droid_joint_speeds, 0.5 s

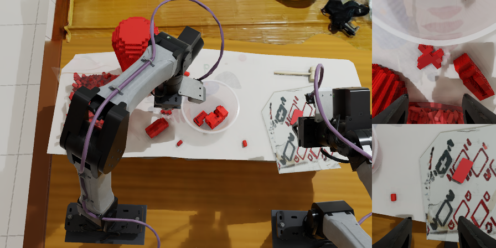R joints 7 56 45 -52 -8 2, 226 -224 155, 43 19 -88, 15 -98 -14, 42. L joints -29 111 87 -69 -7 60, 318 125 96, 1 14 -99, -100 -2 -2, 50. Camera -47 50 933, 33 2 -94, 4 -100 -1

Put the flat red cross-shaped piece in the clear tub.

[-1.13, 0.30, 0.21, -0.56, -0.72, -2.17, 0.54, 0.05, 0.12, -0.21, 0.34, 0.01, 0.08, 0.45]
